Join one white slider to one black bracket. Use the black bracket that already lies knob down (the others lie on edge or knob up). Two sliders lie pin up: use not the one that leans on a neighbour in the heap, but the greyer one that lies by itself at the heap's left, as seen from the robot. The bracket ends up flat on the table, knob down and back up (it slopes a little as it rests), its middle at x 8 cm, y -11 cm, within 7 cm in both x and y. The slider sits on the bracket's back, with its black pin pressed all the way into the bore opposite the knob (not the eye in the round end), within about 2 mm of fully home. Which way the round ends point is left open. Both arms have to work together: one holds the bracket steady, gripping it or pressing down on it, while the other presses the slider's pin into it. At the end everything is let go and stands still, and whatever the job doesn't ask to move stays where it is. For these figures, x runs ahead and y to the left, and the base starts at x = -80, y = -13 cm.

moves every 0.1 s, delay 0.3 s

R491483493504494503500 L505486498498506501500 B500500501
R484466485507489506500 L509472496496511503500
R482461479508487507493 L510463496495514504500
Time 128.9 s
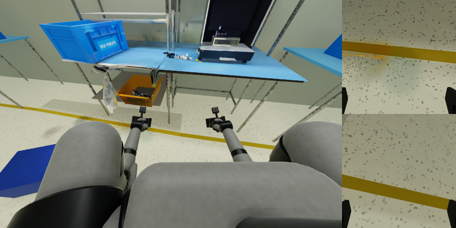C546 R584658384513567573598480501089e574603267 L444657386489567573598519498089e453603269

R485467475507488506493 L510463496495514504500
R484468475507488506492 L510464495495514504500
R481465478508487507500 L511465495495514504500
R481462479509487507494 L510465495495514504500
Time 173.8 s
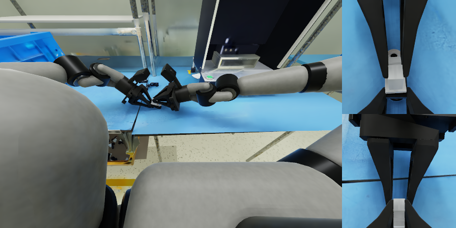C546 R482564330407534516514494599010e602522286 L480572331572568488480503402017e412513255

R501508498 L503502496
R501507498 L502501496
R501507498 L502502497
R501507498 L502502497
R501507498 L502501496
R501507498 L503501496
R501507498 L502501496
R500503499 L502502497
R500502499 L502502497
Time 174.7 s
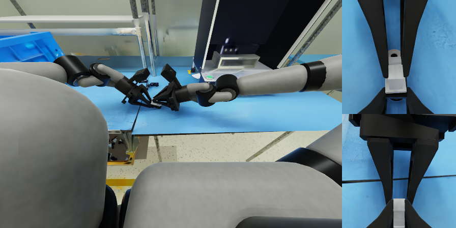C546 R482565330407535515514494599010e601521286 L480572331572568488480503402017e412513255

R500502499 L502501496
L502501496
L502502496
L502502497
L502501497
L502501497
L502501497
L502501497
L502501497
R500501499500500500517 L502501497
R500501499500500500517 L501501497
R500501499500500500515 L501501497
R499494502 L502501497
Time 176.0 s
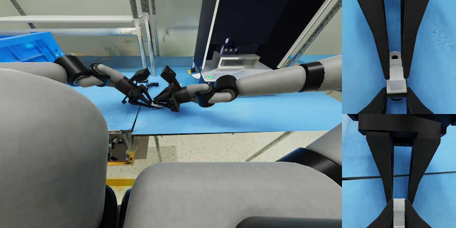C546 R482566330408535515514494599010e601521286 L480572331572568488480503402017e412513255

R499493503 L502501497
R500495502 L501501497
R500496501 L502501497
R502495501 L502502497499501500514
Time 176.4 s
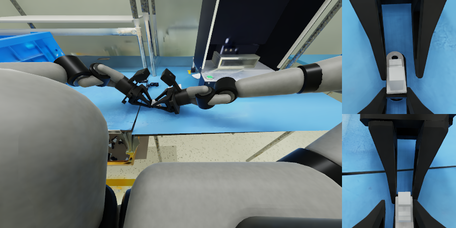C546 R482568329408537514514496599025e601521286 L480572331572568488480503402017e412513255

R504495500 L502501497499501500514
R510493500 L502501497499501500513
R514493498 L502498498
R520489497 L499495498
R523487497 L496492499
R524483497 L489484503
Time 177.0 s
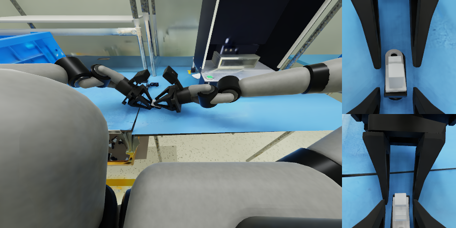C546 R484565329408535516515495599025e604522284 L480573331572568487480503402029e412513256

R524481498 L483477506
R517485498 L483476508
R510491499 L489479507
R505497498e505512494 L493484505
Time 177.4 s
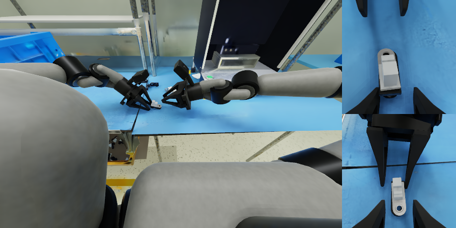C546 R493560328408536515514494599025e610523276 L478572329572568483478499402030e412513255

R504498498e504513495 L493485505
R505498500 L494485505
R505500500 L494485505
R504498499 L494486505
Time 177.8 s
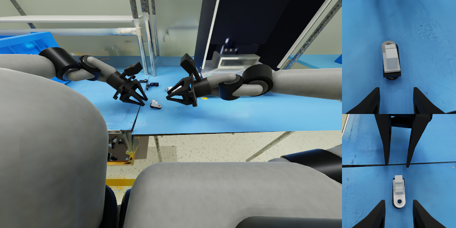C546 R496556327408536515514493599025e613526271 L474567330572568484479499402030e413511253

R503498499 L495487505
R502499499 L497489505
L498490505
L498491504
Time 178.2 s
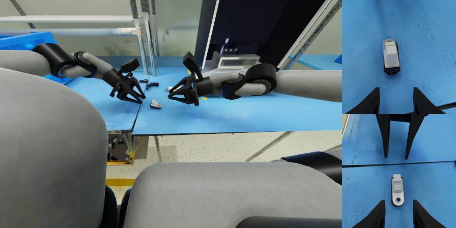C546 R498556327408536516514494599025e614528270 L472565331572568484479499402030e413510253

L498491504
L499491504
L499492504
L499494503
L499497501
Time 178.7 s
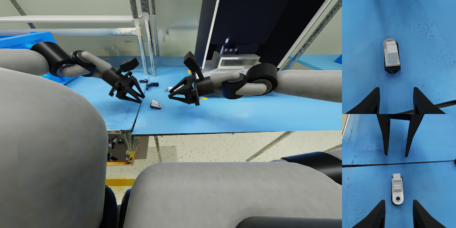C546 R498556327408536516515494599025e614528269 L472564331572568484479500402030e413510253

L500498501
hold
hold
hold
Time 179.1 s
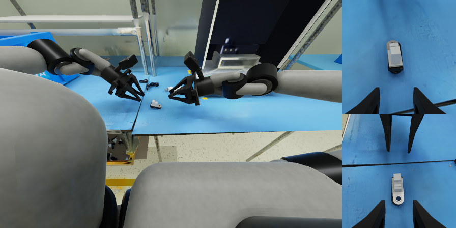C546 R498556327408536516514494599025e615528269 L472562332572568486479501402030e413510252

hold
hold
hold
hold
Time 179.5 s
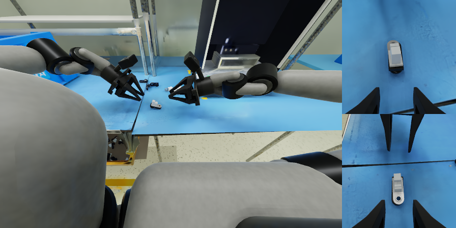C546 R498556327408536515514494599025e615528269 L472562332572568486479502402030e413510252

hold
hold
hold
hold
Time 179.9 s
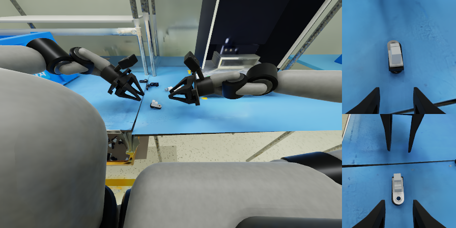C546 R498556327408536515514494599025e615528269 L472562332572568486479502402030e413510252

hold
hold
hold
hold
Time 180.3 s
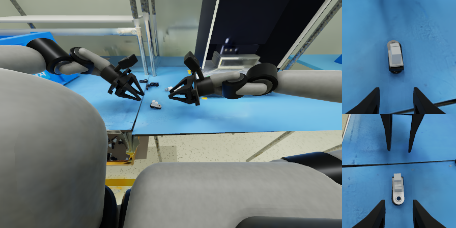C546 R498556327408536515514494599025e615528269 L472562332572568486479502402030e413510252

done
